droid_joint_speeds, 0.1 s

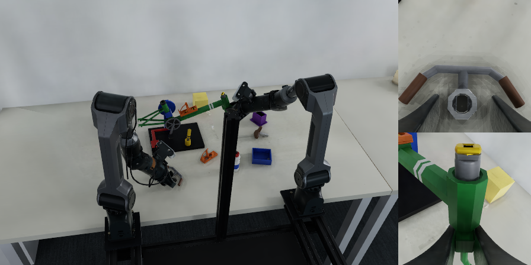R joints 7 101 -47 -73 -33 33, 406 -134 137, 61 58 -54, 77 -60 22, 16. L joints -24 97 -12 48 -28 -14, 191 133 19, 29 -49 -82, -86 -51 0, 46. Camera -688 184 1000, 74 -13 -66, -16 -99 2

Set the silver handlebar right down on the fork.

[0.00, 0.00, 0.00, 0.00, 0.00, 0.00, 1.00, 0.01, 0.01, 0.00, -0.01, -0.02, 0.03, 0.97]
